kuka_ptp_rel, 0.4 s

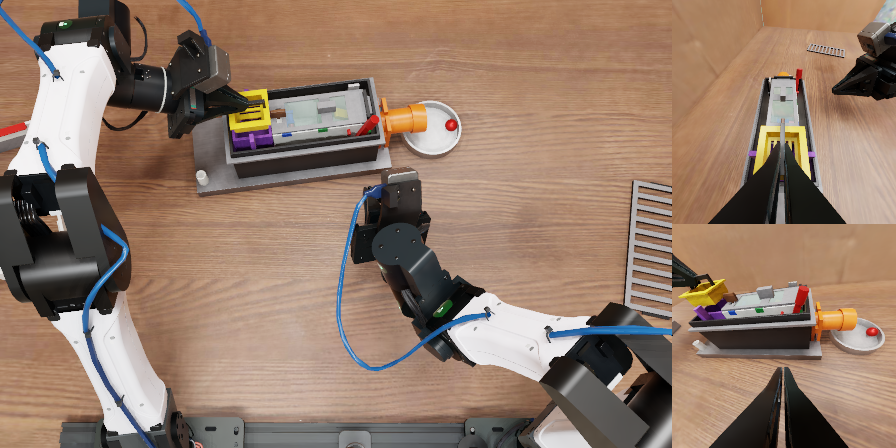R joints 45 92 28 37 23 23, 331 -19 98, 86 30 -42, 25 -95 -17, 3. L joints 7 124 105 -69 58 88, 438 160 163, 12 -85 -52, -99 -14 1, 4. Camera 28 35 895, 31 -1 -95, 0 -100 1

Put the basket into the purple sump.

R: GRIP(3.8)
L: PTP_REL {A1 0.44, A2 -0.12, A3 -1.64, A4 1.93, A5 -0.14, A6 0.19}
L: GRIP(0.0)
